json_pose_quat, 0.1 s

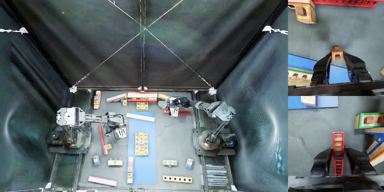R 228 -212 18, 0 27 -96, 100 -2 0, 31. L 59 161 25, -7 17 -98, 93 38 0, 31. Camera -248 -11 1233, 45 0 -89, 1 -100 1
{"right": {"position": [0.228, -0.212, 0.018], "rotation": [0.095, -0.707, -0.694, -0.094], "gripper": 0.031}, "left": {"position": [0.059, 0.161, 0.025], "rotation": [0.077, -0.555, -0.826, -0.053], "gripper": 0.031}}

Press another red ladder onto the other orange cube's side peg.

{"right": {"rotation": [0.095, -0.707, -0.694, -0.095], "gripper": 0.000}, "left": {"position": [0.051, 0.146, 0.068], "rotation": [0.069, -0.513, -0.856, -0.006], "gripper": 0.000}}
